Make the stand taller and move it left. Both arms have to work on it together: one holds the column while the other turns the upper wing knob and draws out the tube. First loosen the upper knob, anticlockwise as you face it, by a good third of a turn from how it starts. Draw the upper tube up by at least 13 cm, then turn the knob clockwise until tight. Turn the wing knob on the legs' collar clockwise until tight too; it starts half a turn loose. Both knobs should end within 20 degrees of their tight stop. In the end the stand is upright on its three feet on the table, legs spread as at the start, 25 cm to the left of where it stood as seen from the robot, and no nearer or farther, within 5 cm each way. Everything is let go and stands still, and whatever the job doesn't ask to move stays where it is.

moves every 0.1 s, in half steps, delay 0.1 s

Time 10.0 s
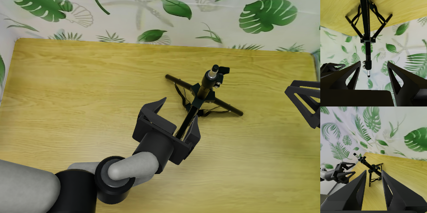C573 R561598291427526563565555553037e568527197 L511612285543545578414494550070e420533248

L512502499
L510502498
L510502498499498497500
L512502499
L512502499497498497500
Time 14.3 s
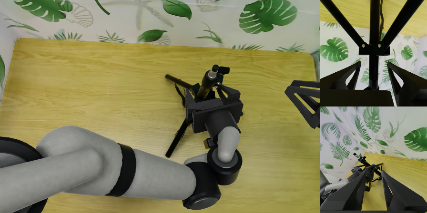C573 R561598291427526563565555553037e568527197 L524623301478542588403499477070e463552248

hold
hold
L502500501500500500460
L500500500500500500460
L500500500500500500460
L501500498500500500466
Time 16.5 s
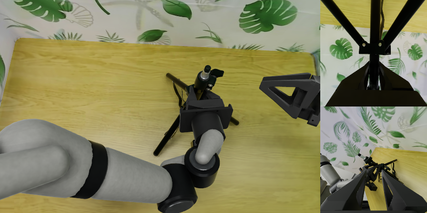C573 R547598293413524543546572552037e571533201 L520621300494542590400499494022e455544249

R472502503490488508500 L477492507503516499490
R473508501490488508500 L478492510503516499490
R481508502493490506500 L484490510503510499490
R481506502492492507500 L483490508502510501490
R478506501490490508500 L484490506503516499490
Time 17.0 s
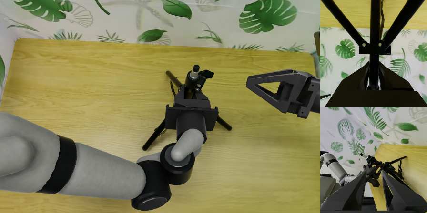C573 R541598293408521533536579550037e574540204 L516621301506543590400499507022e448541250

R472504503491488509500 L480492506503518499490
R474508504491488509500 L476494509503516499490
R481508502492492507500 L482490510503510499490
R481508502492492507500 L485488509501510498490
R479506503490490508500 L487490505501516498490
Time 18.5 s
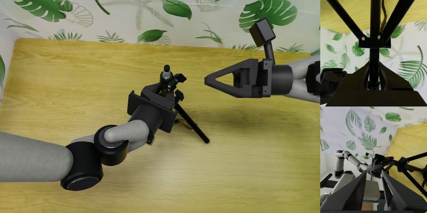C573 R521599295400507503508595532037e574574216 L505619301542541581411501546022e426535249

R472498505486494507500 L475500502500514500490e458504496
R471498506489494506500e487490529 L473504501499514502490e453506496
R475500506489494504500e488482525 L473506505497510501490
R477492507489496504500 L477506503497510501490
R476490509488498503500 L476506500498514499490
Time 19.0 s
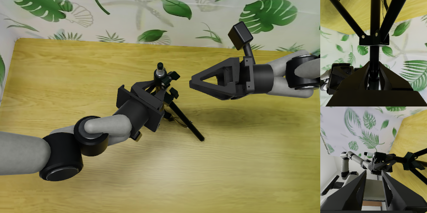C573 R515599295400503497502598520037e571574222 L501618301552541575418500558022e419534248

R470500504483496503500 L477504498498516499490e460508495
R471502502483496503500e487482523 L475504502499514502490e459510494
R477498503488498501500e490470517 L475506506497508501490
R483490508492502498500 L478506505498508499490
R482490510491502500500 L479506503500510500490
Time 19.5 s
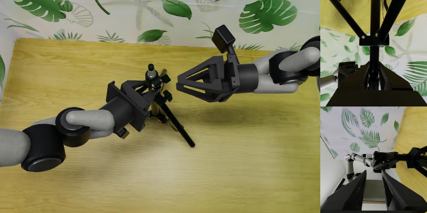C573 R508599295400501495500600506037e568571227 L497618301562541567427500568022e412535246

R479502502487500500500 L481504502500512500490
R480504500487500500500e489474515 L480504504499510502490e466514493
R484500501489500499500e489468515 L480502504500508500490e463516494
R487486509496500500500 L478506505498506499490
R489488510497500501500 L486504502
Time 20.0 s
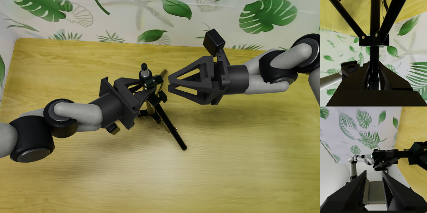C573 R504599295400500494500600496037e566566229 L494618301569541560435500576022e407537245

R488500503494500499500 L486504502498504499490
R489504499492500498500e490482508 L486504502498506499490
R488500501494500499500 L485504504499506502490e477512496
R490490507496502500500 L487504505499504502490e477514496
R488494508496502500500 L483506503498502499490
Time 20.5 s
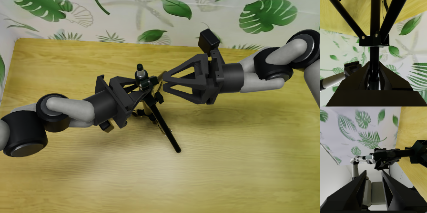C573 R501598294400500494501599489037e564563231 L492618301572541556439499579022e404537244

R489504504494500499500 L487506500498504499490
R489502504 L488506501498504499490
R488500501494500499500e487482509 L488506503498504499490
R488500501492500498500e486478511 L487506500498504499490
R488492508496502500500 L487506500497506501490
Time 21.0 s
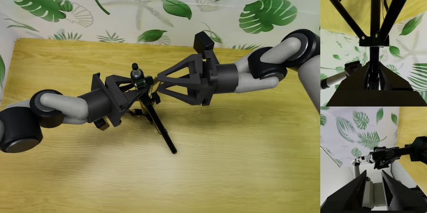C573 R499600294400501494502598481037e562561233 L490618301575541552443500582022e402538244

R488490508497502501500 L487506500499506502490
R492502503496500498500 L488506501e482512496
R496504505 L492504503e484512497
R497502503 L489504504
L493504501
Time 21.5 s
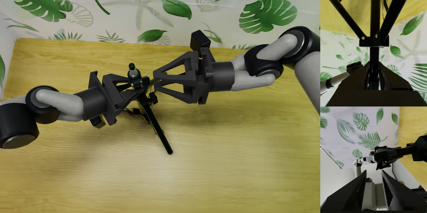C573 R497599295400500494501598480037e560559234 L489619301577541549446499584022e400539243

L493504501
L495504502
L495504502
L497504501
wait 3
L501502498498500499522
L501500498498500499522
L500502500500500500518
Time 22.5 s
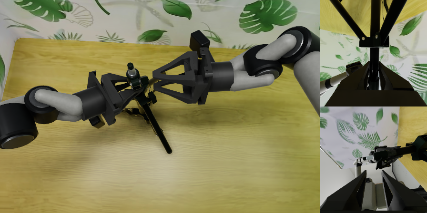C573 R497599295400500494501598480037e560559235 L488619301576541550446500584039e400539243

hold
L502496501
L503496499
hold
L502504505500490500500
L504510506500480500500
L505510502500480500500
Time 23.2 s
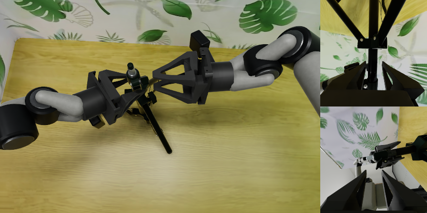C573 R497599295400500494502598480037e560559235 L488619303572541556439499579041e400540244

L505514498498482499500
L506514501498478499500
L507514499498480499500
L507510494498490499500
L504506495
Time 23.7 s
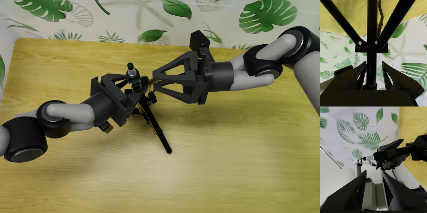C573 R497599295400500494502598480037e560559235 L489622303563541566428499569041e401541245

L501504498
L502504496
L503502497
L503502497
L502502496
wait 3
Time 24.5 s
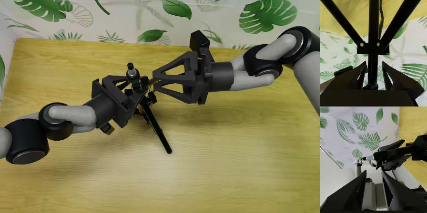C573 R497599295400500494502598480037e560559235 L489622303562541566428499569041e401542245

hold
L500500500501500498460
L500500500501500498460
L500502500500500500475
L497502501499500502479
L499500502500500500479
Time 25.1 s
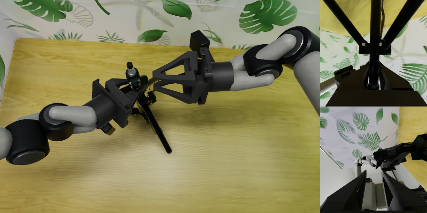C573 R497599295400500494502598480037e560559235 L489622303563541566427500569022e401542245

L499500502500500500479
L500496500
L500492500
L500488500500502500490
L501488498
L501486498
L501486498
L501484498500514500490
Re494488504 L500484496501524498490
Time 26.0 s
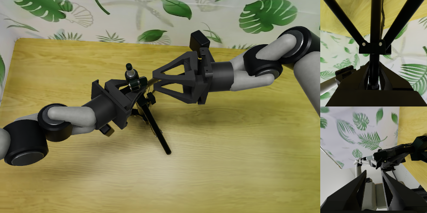C573 R497599295400500494502598480037e560559235 L489622301565543563430501572022e400541244

Re491486505 L499482502503520499490e488498492
R500496504 L497484503504522500490
R501496503 L499484502503528497490
R497504497 L498486505503518497490
R495506496 L501484507503504497490
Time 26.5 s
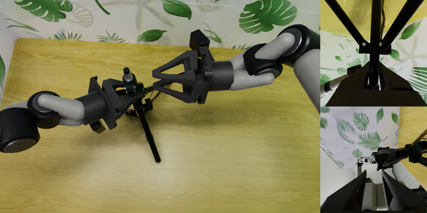C573 R497599295400501494502598480037e559557235 L488622300576544549445501584022e399541244

R495504496 L505484504
L506484505
L506484505
L506484505
L505484504
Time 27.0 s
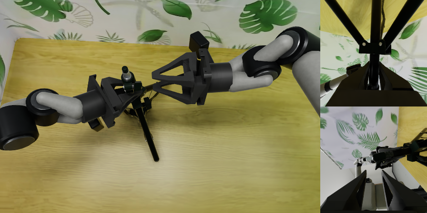C573 R497600294400501495502598479037e559557235 L488622300576543549445501584022e399541243

L504488502
L501492503
L501494503
L501494503
L501496503
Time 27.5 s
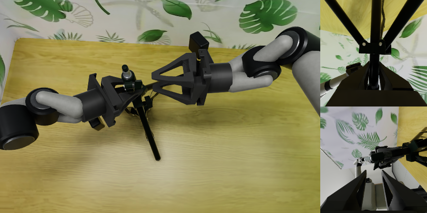C573 R497600294400501495502598480037e559557235 L488620300576542549445501584022e399541243

hold
hold
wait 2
R487502499
R477504498
R472504498503498499500
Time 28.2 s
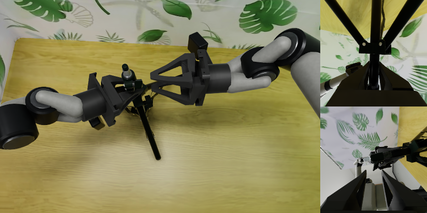C573 R495600294400500495501598479037e558556235 L488620301576542549446501584022e399541243

R474502499
R474504499502498496500
R474506499e484484510
R484500501503498499463e488486508
R496494505502500501463
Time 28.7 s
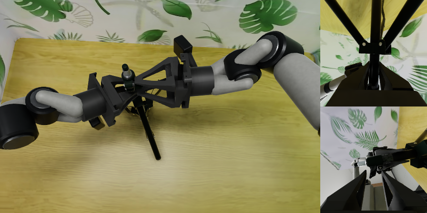C573 R488601293400501492502598480022e556555237 L488620300576542549446501584022e399541243

R504498506501502498478
R506500505501502498488
R506500505501502498488
R506500505501502498488
R505502504546502501490
R505502504592500505490
